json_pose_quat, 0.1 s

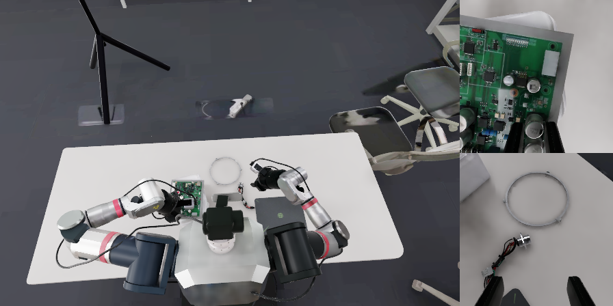R 385 -180 144, 38 49 -78, 78 -62 0, 62. L 234 202 177, 1 -25 -97, -100 -8 1, 19. Camera -134 -23 1327, 50 -2 -87, -6 -100 -1
{"right": {"position": [0.385, -0.180, 0.144], "rotation": [0.145, -0.850, -0.411, -0.296], "gripper": 0.062}, "left": {"position": [0.234, 0.202, 0.177], "rotation": [0.089, 0.728, -0.673, 0.090], "gripper": 0.019}}

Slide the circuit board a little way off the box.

{"right": {"position": [0.409, -0.165, 0.129], "rotation": [0.125, -0.875, -0.355, -0.305], "gripper": 0.055}, "left": {"position": [0.241, 0.218, 0.178], "rotation": [0.096, 0.666, -0.735, 0.088], "gripper": 0.007}}
